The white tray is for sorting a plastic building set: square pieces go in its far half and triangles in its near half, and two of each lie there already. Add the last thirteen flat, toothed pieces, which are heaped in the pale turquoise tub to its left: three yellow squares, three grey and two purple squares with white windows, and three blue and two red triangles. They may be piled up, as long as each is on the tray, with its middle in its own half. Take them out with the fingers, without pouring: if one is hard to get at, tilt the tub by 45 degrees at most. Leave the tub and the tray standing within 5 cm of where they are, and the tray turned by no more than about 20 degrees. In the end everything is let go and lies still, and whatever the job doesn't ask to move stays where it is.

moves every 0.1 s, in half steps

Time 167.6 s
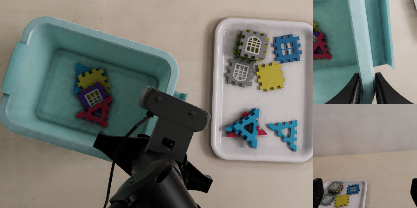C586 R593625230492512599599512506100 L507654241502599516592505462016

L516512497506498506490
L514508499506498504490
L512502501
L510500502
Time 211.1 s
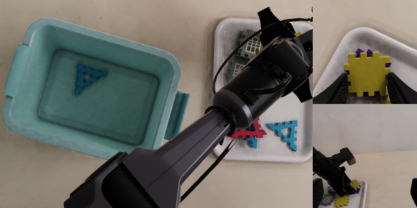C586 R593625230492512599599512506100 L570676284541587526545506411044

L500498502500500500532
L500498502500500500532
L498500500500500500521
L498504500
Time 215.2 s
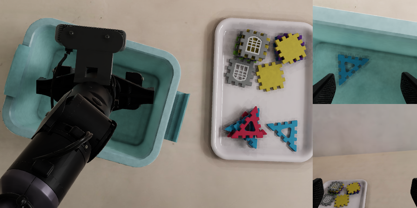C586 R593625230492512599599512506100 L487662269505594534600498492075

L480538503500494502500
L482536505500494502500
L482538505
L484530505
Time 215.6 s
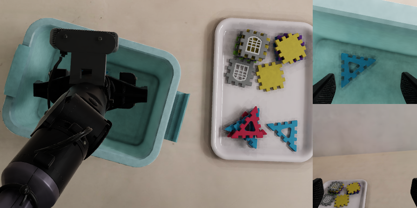C586 R593625230492512599599512506100 L485667269503594534600498495075

L488526505
L488524505
L488524503
L488524503
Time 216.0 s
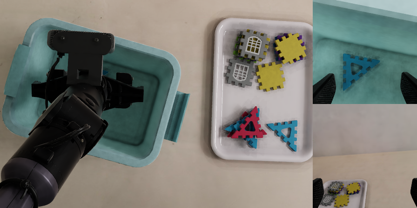C586 R593625230492512599599512506100 L483669269503594534600498495075

L488524503500498502500
L488526503
L490520502
L492514502
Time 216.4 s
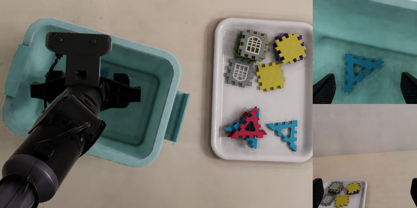C586 R593625230492512599599512506100 L482672269503594534600499496075

L494510502
L496510502
L496510502
L496508502
L496506500
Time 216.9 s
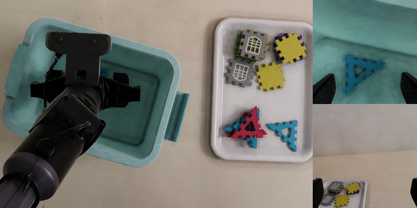C586 R593625230492512599599512506100 L482672270502594534600499496075

L496504500
hold
hold
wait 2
L498510510498494498500
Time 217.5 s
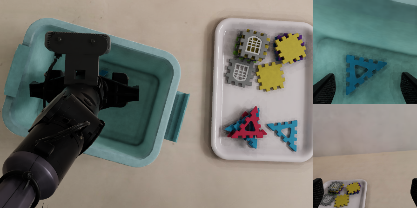C586 R593625230492512599599512506100 L482673270502594534600499496075

L497516518496488498500
L499518522494484498500
L503508520496488498500
L501508512498490498500
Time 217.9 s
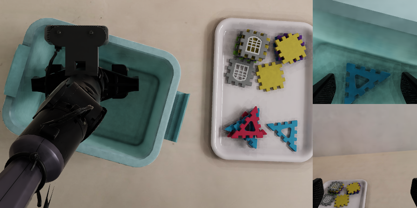C586 R593625230492512599599512506100 L481676273501595532600499501075

L498512504498492500500
L498514502498494500500
L500514504
L502514508500498498500
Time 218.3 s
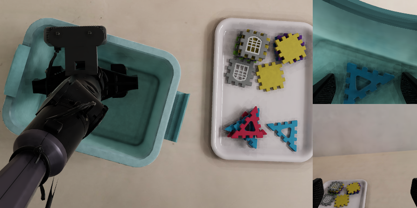C586 R593625230492512599599512506100 L481679272499595531600499505075

L502510508
L502504506
L504498506
L502498506
L502498504
L502498504
L502498504
L502498504
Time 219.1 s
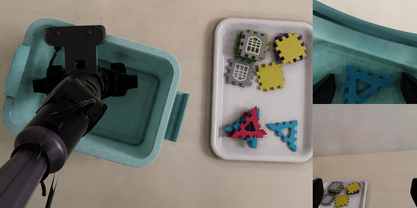C586 R593625230492512599599512506100 L481680273500595531600498505075

L502498504
hold
hold
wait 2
L500500500500500502494
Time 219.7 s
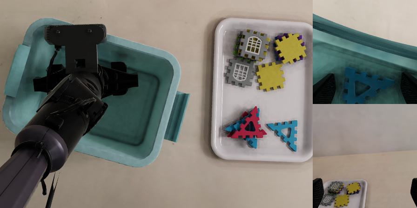C586 R593625230492512599599512506100 L481680273500595531600498505074

L500500500500500500494
L500500498500500500488
L500500498498500502488
L500500498498500502488
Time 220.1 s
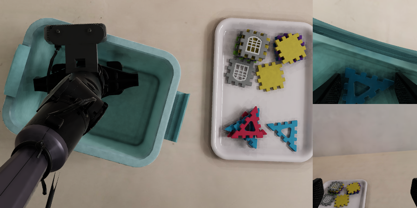C586 R593625230492512599599512506100 L481680274500595531600498505059

L498500498498500500488
L496502496498500502488
L498502496498500502488
L498502496498500502488
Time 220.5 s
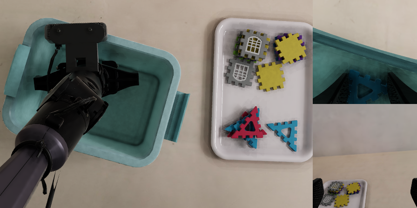C586 R593625230492512599599512506100 L481680274500595531600498505041

L498502496500500500488
L500502498500500500488
L500502498500500500488
L498502498500500500490
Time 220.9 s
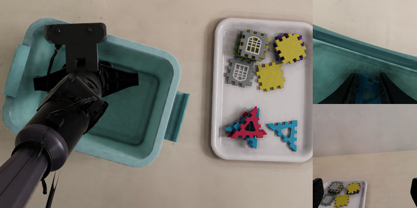C586 R593625230492512599599512506100 L481680274500595531600498505024

L498502498500500500494
hold
hold
hold
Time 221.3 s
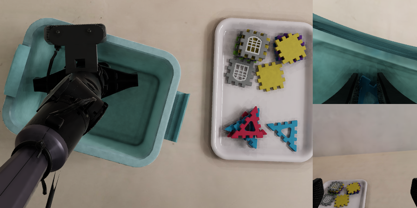C586 R593625230492512599599512506100 L481680273500595531600499505020

hold
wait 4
L502498500500500500540
L502498500500500500540
L500498502500500500540
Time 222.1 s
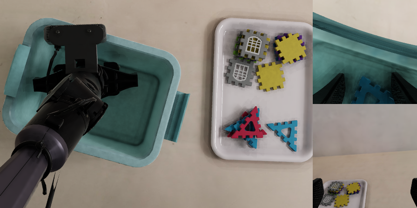C586 R593625230492512599599512506100 L481680273500595531600499505059

L500500502500500500522
L500500500500500500510
L502498500
L500498502
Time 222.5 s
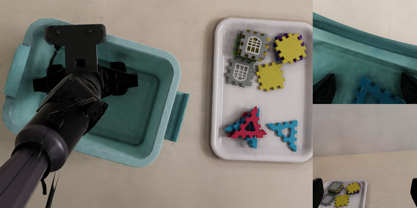C586 R593625230492512599599512506100 L481680273500595531600499505075

L500500502
hold
L502486492
L501472484
L501460474
L503456468
L503472472
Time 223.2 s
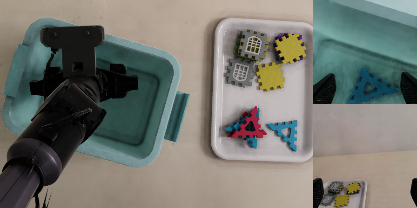C586 R593625230492512599599512506100 L481674271500595532600498506075

L503488480
L501498486
L501498488
L502498490
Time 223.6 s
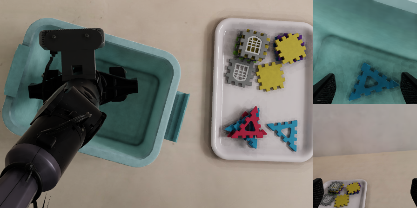C586 R593625230492512599599512506100 L481673270499595532600499506075

L504498492
L502498492
L502500494
hold
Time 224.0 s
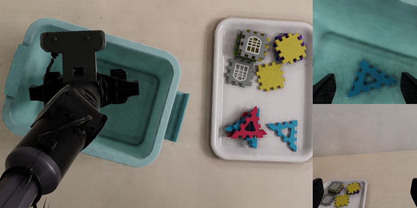C586 R593625230492512599599512506100 L481673269500595531600499505075

hold
hold
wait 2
L504504502500514500500
L510510504500528500500
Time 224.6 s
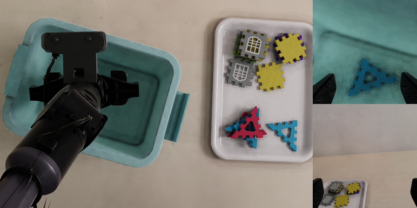C586 R593625230492512599599512506100 L481673269500595530600499501075

L514512505502540500500
L516512509502542500500
L515516511502544500500
L515518511502544500500
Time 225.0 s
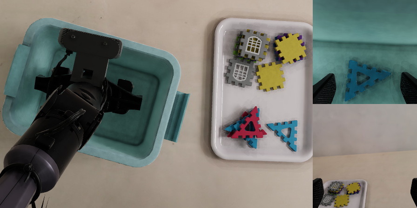C586 R593625230492512599599512506100 L484675268507596529597500477075

L511518514504530498500
L505520512504516498500
L501520512504506498500
L498522510
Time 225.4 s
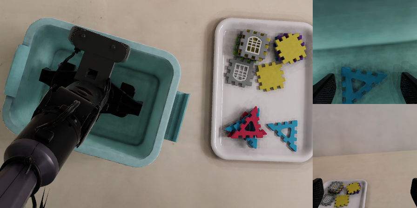C586 R593625230492512599599512506100 L486677268511595528594499466075

L498522510502502498500
L496516510
L496510510
L496506508
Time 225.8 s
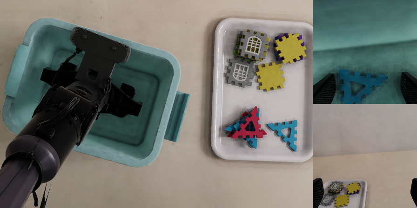C586 R593625230492512599599512506100 L486679268512595528594499465075

L496506508
L496506508
L496506510
L496504508
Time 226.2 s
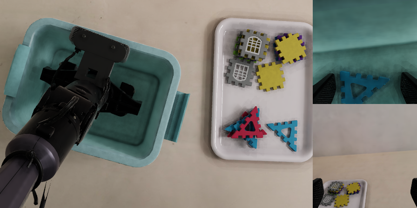C586 R593625230492512599599512506100 L486680269512595528594498465075

L498502504
hold
hold
hold
hold
L500502500
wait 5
L500502500500500500494
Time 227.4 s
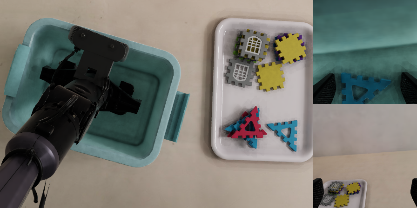C586 R593625230492512599599512506100 L485680270512595529594498465074

L500500500500500500494
L500500500500500500488
L500500500500500502488
L500502500500500502488
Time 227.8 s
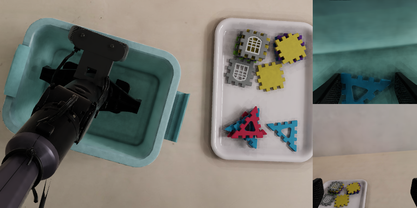C586 R593625230492512599599512506100 L485680270512595529594498466058

L500500500500500500488
L500500500500500500488
L500500500500502500488
L500500500500500500488
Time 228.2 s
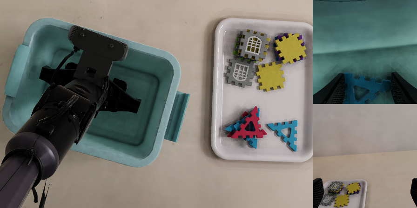C586 R593625230492512599599512506100 L485680270512595529594499466052

L500500500500500500494
L500500500500500500494
L500500500500500500494
L500500500500500500504
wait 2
L504482498
L510462498
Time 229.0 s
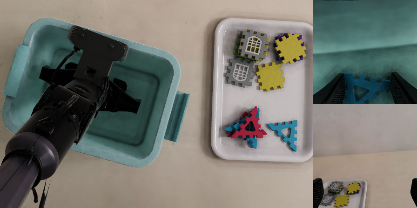C586 R593625230492512599599512506100 L485680270512595529594499466052

L524420495498506500500
L538382494498510498500
L554362496498518498500
L564360491498522498500
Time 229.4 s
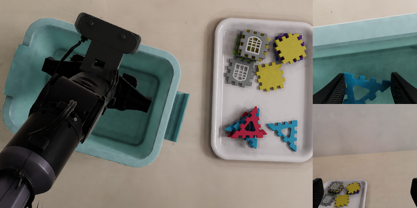C586 R593625230492512599599512506100 L491663270514595527592498461052

L580372490496530498500
L592382492494534498500
L596414492496534498500
L594446492496530500500
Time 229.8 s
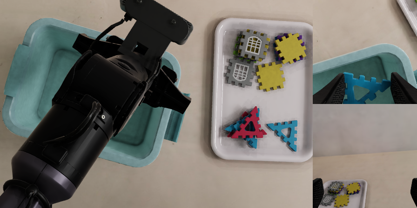C586 R593625230492512599599512506100 L505645271519595524584497446052

L592470490496528502500
L566484491496520502500
L566492491498518502500
L574500491498518502500
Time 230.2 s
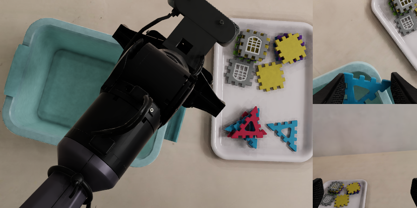C586 R593625230492512599599512506100 L517644271521595521578497437052

L588504490500522502500
L568502491500518502500
L566508489500516502500
L570514489502516502500
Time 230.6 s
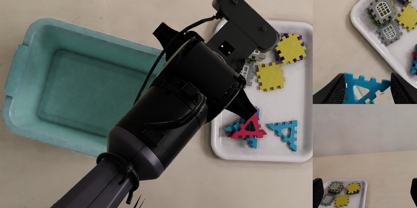C586 R593625230492512599599512506100 L529646271523595519572497431052

L581518486502518502500
L561514487502514502500
L559516485502512502500
L563520485504512502500
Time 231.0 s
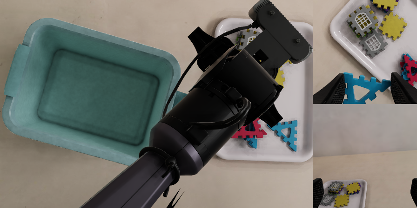C586 R593625230492512599599512506100 L540651269524595518567497425052

L577526483504514502500
L559518485502510502500
L559520483502510500500
L561524481504510500500
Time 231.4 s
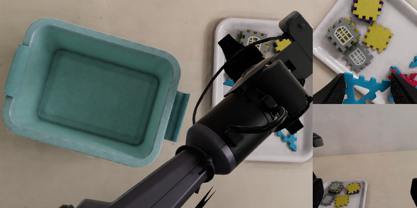C586 R593625230492512599599512506100 L550656267525595517562498421052

L573530477504510500500
L557522479504508500500
L557524479504508498500
L559528479504508498500
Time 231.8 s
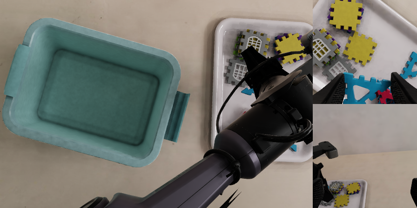C586 R593625230492512599599512506100 L559663264525595516558499419052

L567534477504508498500
L557526479504506498500
L545524482504506498500
L533522487504504498500
